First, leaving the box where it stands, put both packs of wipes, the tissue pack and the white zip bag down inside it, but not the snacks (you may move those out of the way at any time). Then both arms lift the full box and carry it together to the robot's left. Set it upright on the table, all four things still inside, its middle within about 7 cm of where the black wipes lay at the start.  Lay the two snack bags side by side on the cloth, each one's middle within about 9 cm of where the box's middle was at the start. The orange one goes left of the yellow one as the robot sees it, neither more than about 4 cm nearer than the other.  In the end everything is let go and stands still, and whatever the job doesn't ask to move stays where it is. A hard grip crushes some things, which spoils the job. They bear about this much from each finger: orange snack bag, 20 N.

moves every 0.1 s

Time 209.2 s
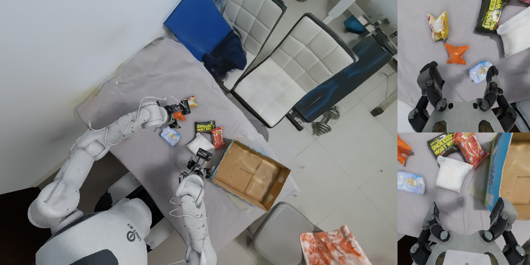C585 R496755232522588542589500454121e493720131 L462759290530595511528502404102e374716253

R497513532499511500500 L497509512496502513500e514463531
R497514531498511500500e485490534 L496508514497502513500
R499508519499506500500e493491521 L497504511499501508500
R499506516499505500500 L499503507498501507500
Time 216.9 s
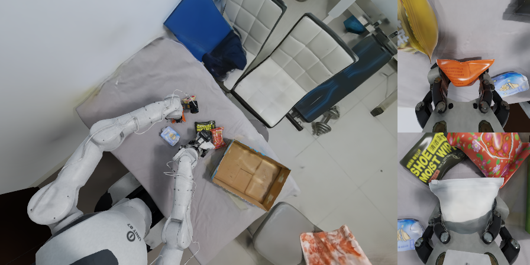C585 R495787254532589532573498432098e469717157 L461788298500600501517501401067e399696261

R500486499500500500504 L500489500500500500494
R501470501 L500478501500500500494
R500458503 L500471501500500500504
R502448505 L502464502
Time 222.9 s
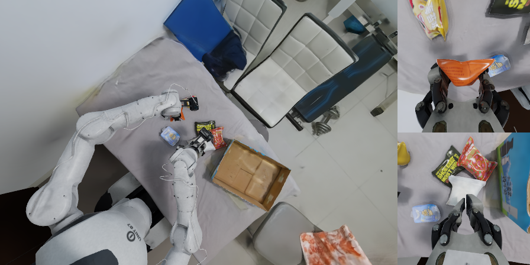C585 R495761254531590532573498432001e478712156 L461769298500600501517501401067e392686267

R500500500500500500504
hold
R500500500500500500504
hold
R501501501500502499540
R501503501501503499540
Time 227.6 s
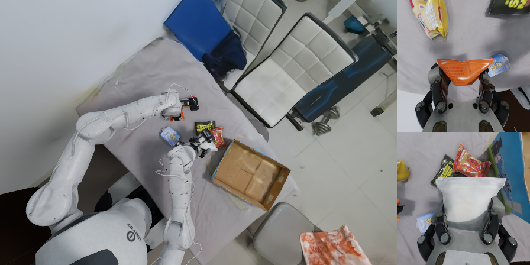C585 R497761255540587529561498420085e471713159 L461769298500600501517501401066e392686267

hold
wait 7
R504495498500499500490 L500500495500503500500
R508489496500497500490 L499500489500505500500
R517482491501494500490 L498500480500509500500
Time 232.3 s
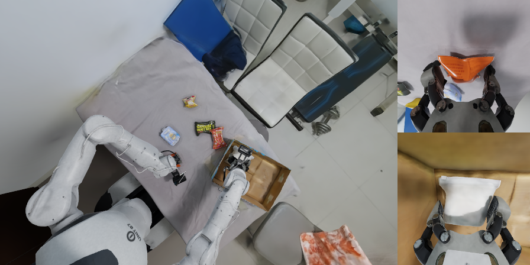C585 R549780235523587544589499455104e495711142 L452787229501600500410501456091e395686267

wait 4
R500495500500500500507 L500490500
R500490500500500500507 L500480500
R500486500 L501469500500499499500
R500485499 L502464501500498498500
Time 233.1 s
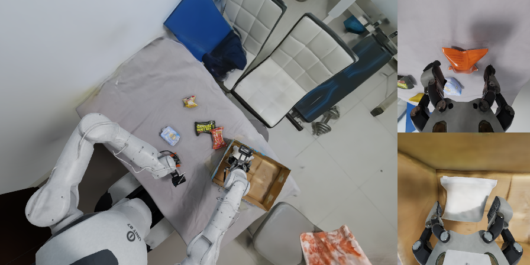C585 R549776235523587544589499455110e496712140 L452779229501600500411501455091e393683268

R501489499 L502472501
R501484497 L506470504498493494500
R500478494 L509463506497487490500
R501472493 L516463511497484488500
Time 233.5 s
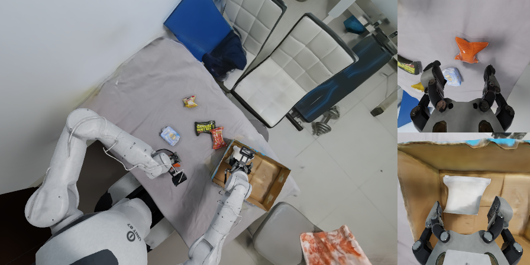C585 R549769233523587543589499455110e498712137 L455766231511599498418508444091e387677271

R500472492 L520469511496485488500
R501471491 L525480515496485488479
R501470491 L528487518497485488479
R501474492 L529497519497485489486
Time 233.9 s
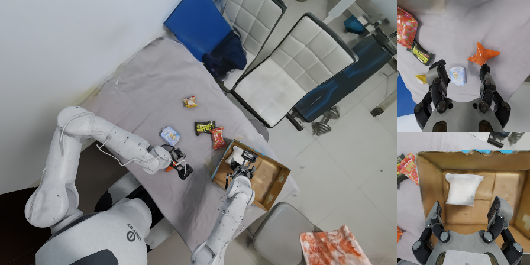C585 R549758229523587543589499455110e501712132 L466758236528596497433517428072e381676272

R501479494 L530502519497486490500e498514498
R501483495 L529505520497487491500e501516497
R501485496 L530505518497487491500
R501491498 L530505518497487491500
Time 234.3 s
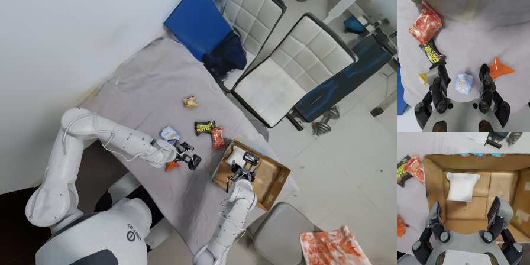C585 R549753227523587544589499455110e502711130 L478760244541591499450522416071e382681271

R501496500 L530505518497488491500
L530505519497487491500
Re506494497 L530505519497487491500
Re506493496 L530505518497488491500
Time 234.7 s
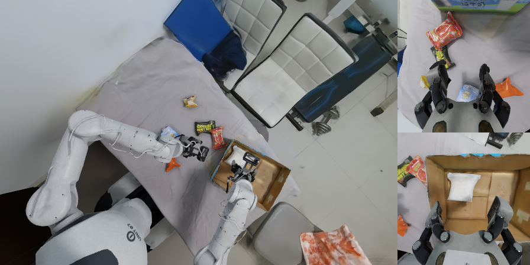C585 R549752227523587544589500455110e503710129 L491761251553585504469523408071e385685269

R502499499 L530505519498487491500e510519492
L530505519497487491500e511521491
L530506517496487491500
L530506519497487491500
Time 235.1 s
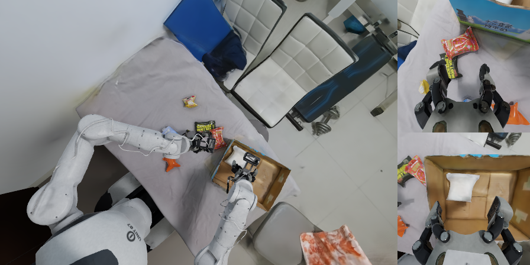C585 R549752226523587544589499455110e504710129 L503763258563577511489523403071e390692266

L529506518497488491500
L517504511498492495500
Re506493497 L514504510498493496500
Re506493497 L517503511498492495500
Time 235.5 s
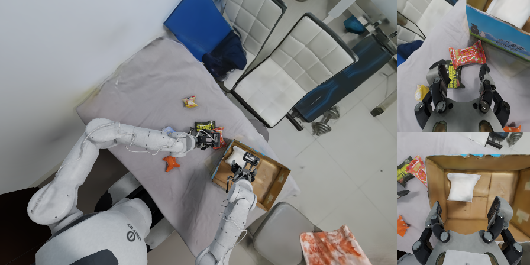C585 R549752227523587544589499455110e504709128 L512764263568572516502520402071e395696263

R502499499 L516504511498492495500
L510503507498495497500
L508502506499496497500
L509501506499496497500
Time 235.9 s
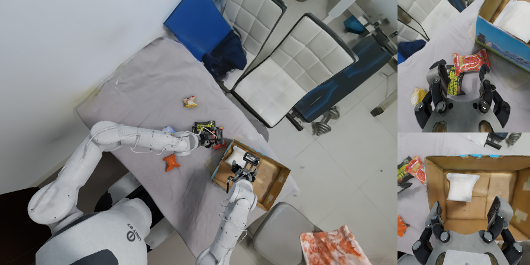C585 R549752227523587544589499455110e505708128 L517765266570568520510518402071e398698260

L508502505499496498500
L507502505499496498500
Re505494498 L506502505499497498500
Re505494498 L505502504499497498500
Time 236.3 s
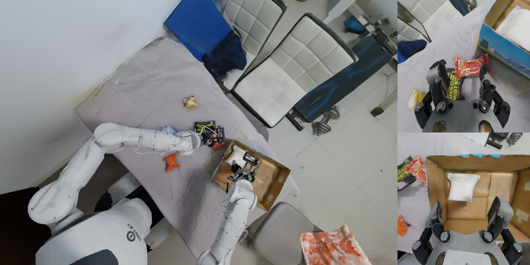C585 R549752227523587544589499455110e506707127 L520765268571566522515517403071e400699258

R502500499 L505501504499497498500
L504501503499497499500
L502501502e501506496
Le499505497
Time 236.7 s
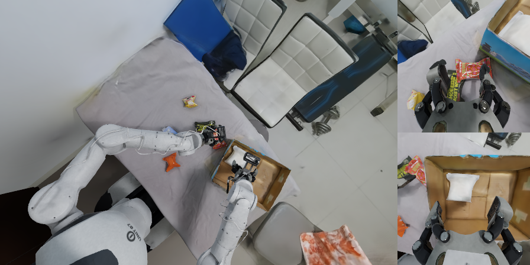C585 R549752227523587544589499455110e506707127 L521765269572565524518517403071e401701257

L499502499
hold
hold
hold
hold
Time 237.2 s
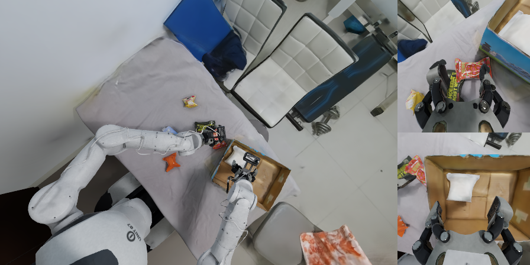C585 R549752227523587544589499455110e506707127 L521766269572566524518516403071e402701256

L505503501500500500462
L510506503500499500462
L519512505500498500474
L524516506499498500492
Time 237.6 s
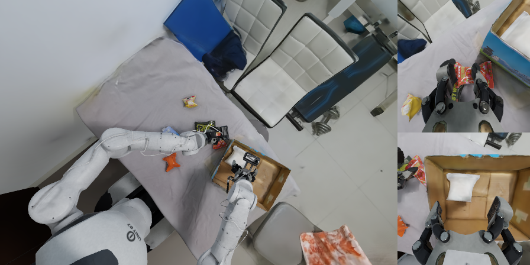C585 R549752227523587544589499455110e506707127 L526770269571566525519516403033e407702253

L519519505
L512519506500498500500
L505521505
L502522501
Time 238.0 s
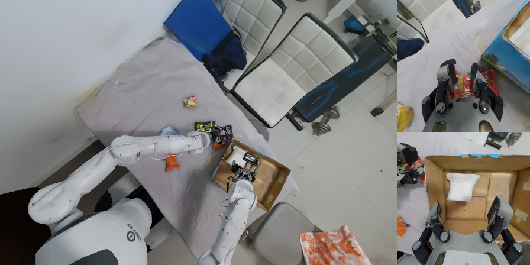C585 R549752227523587544589499455110e506707127 L531776271571566525521515403032e415704245

L500520501
L498518500
L494513495500499501500
L488510490500498502500
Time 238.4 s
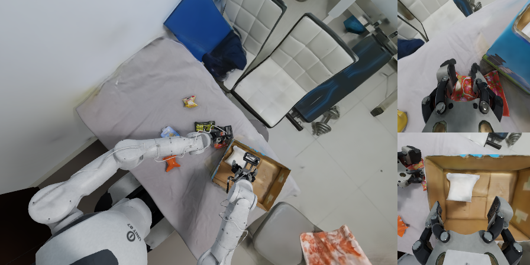C585 R549752227523587544589499455110e506707127 L532779271572564527522516404032e416705242

L481510480499496503500
L476511472498494504500
L474511467498494504500
L474511465498495504500
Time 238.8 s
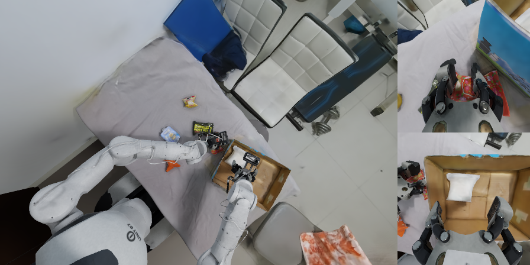C585 R549752227523587544589499455110e506707127 L524780263567566534532516407032e410709245

L473511466497495504500
L473511466497495505500e484515497
L473510467498494505500e486515495
L474509466497493504500
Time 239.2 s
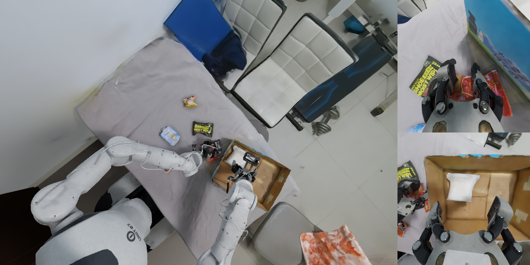C585 R549752227523587544589499455110e506707127 L515780252561569539540516410032e404713245

L474509467497494503500
L474509468497495503500
L474509468497496504500
L475509467498497504500e490514490
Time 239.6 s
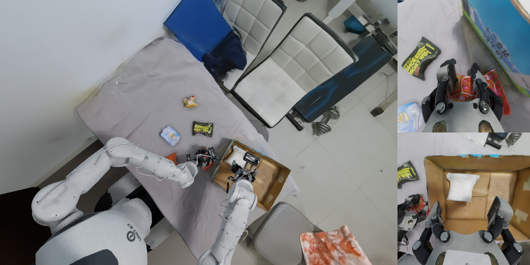C585 R549752227523587544589499455110e506707127 L508780242557570542546515413032e402715244

L475509466498498504500e489516488
L475510465496498504500
L476509465496500504500
L476509465497500504500
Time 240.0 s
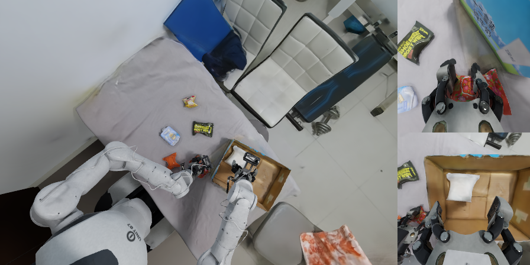C585 R549752227523587544589499455110e506707127 L499781230554572544548517414032e397722239

L475509465497500504500e482523474
L476509464496500504500
L480508472496500504500
L484508479497500503500e489511483
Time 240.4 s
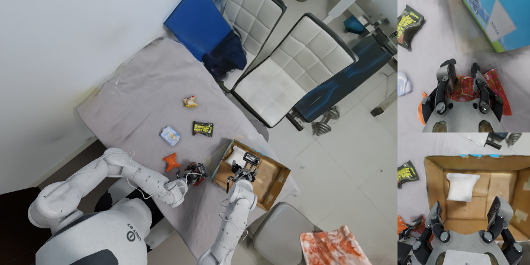C585 R549752227523587544589499455110e506707127 L493781220552574542548516414032e392728232

L492500490498500502500e492509486
L497494495498500502500
L500478503499499501540
L501463508500500500540e500499503
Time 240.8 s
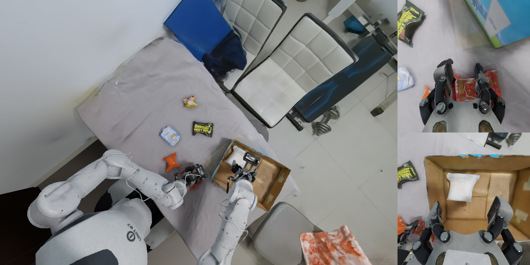C585 R549752227523587544589499455110e506707127 L490779219549577541548516414044e391729230

L502464509500500499528e495503497
L498477504499500499509
L498489500
L499496501e497502497
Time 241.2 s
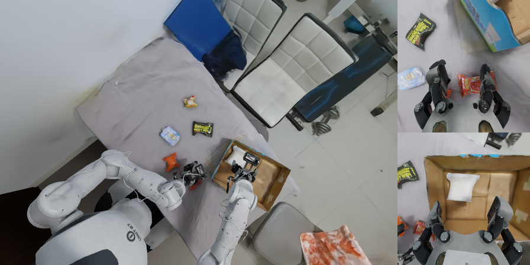C585 R549752227523587544589499455110e506707127 L490768221550576541547516413072e390729230

Le498502495
hold
hold
L501499499
hold
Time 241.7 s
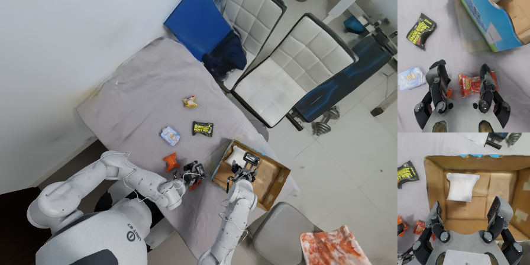C585 R549752227523587544589499455110e506707127 L490768221550576541547516413072e389730229

R494499499500498500481 L498499503499502502526
R488499497500495500481 L494499507499505503526
R476499494501491500487 L489499515500508505516e485501505
R468498492501488500500 L485499519500510507500e482500508
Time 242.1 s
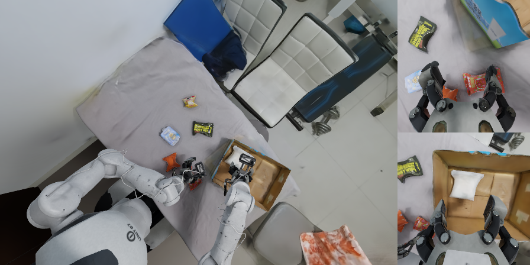C585 R545751226521586546592499461092e507708124 L489768224550578537539518410098e387730231

R464498491501487499500 L481500520498511509500
R465497491501487499500 L481499522499512509500
R464498491501487500500e504500480 L482498524500513508500
R465497491501487500500e505498481 L482498524499513508500
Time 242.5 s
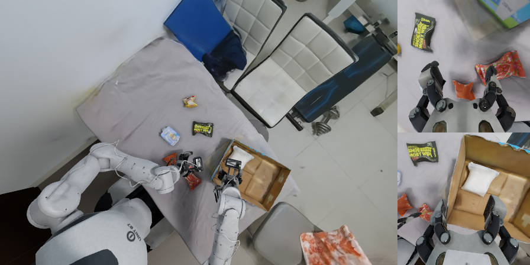C585 R529749222511585551598500480092e507710115 L480768232544586525517519403098e380726240

R466497491501487499500 L482497525499512509500
R465496491501487499500 L483497524500512509500e491479530
R464498491501487499500 L483497524500513508500e491476531
R464499491501486499500 L482497526501514508500
